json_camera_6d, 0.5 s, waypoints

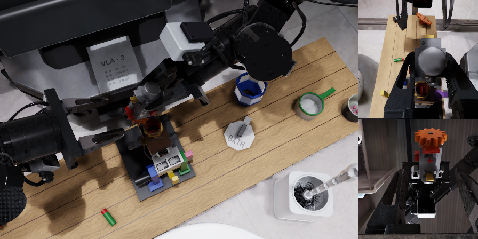R -108 -3 507, 82 -26 50, -46 -83 32, 50. L -46 -35 514, -84 51 19, -45 -84 30, 29. Camera 912, 0 -35 -94
{"right": {"position": [-0.108, -0.003, 0.507], "rotation": [-0.335, 0.495, 0.802, -0.459, -0.829, 0.320], "gripper": 0.050}, "left": {"position": [-0.046, -0.035, 0.514], "rotation": [-0.313, -0.168, -0.935, -0.447, -0.842, 0.302], "gripper": 0.029}}

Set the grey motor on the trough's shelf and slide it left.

{"right": {"position": [-0.108, -0.003, 0.507], "rotation": [-0.335, 0.495, 0.802, -0.459, -0.829, 0.320], "gripper": 0.050}, "left": {"position": [-0.046, -0.035, 0.512], "rotation": [-0.309, -0.178, -0.934, -0.447, -0.840, 0.308], "gripper": 0.000}}
